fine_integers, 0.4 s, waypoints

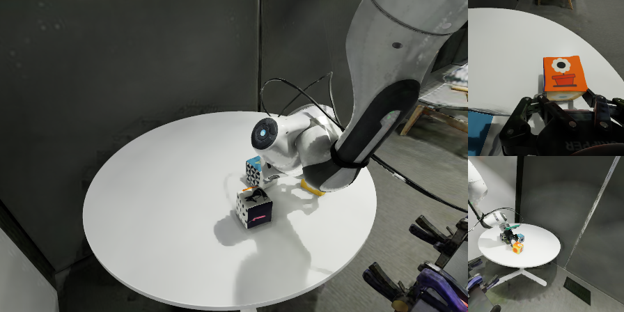R 553 6 59, 8 -69 -72, -99 -13 1, 71. Camera 197 529 549, 69 -45 -56, -57 -82 -5
55270,635,5919,19018,-16651,7572,7101

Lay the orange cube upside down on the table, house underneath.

56030,57,7690,20373,-17964,5810,3112
